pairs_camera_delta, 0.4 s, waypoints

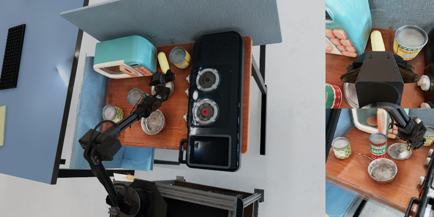R 3 -129 999, 13 -64 75, 91 -22 -35, 40. Camera 892, -45 -20 -87

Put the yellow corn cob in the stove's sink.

position x=+5 y=-26 z=+34 rotation rx=+0.7 ry=+0.1 rz=+0.2 grip=-1
